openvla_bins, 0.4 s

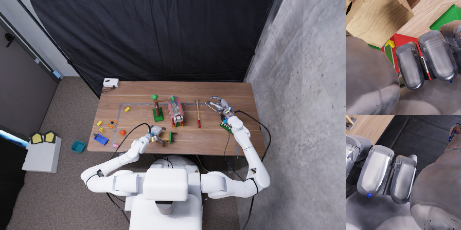R 274 -103 1341, -91 -19 37, -42 43 -80, 60, tips -64 -128 236, -63 -202 236, -28 -145 135, -6 -146 132, 13 -153 122. L -85 169 1433, 14 46 88, 6 -89 45, 92, tips -83 116 217, -87 225 216, -37 152 123, -16 154 121, 3 162 113. Camera 1455, -2 -46 -89

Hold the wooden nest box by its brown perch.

128 128 128 128 128 128 159 128 128 128 128 128 128 128 128 128 128 128 128 128 128 128 131 129 132 128 128 128 255 128 128 128 128 128 128 128 128 128 128 128 128 128 128 128
